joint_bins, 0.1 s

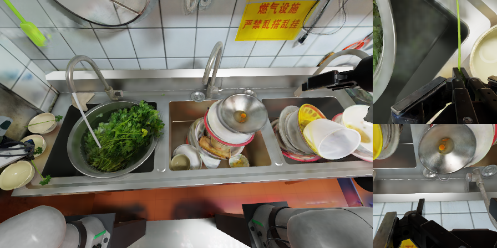R joints -1 -64 -8 -159 -4 127 -5, 353 -404 634, 51 2 -86, -1 100 1, 88. L joints 33 -9 8 -162 10 157 -5, 292 611 320, 2 8 -100, -60 80 6, 5. Camera 74 -3 937, 50 -6 -87, -6 -100 3

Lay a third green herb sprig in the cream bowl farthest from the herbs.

128 128 128 128 128 128 128 255 128 128 128 128 128 128 128 14
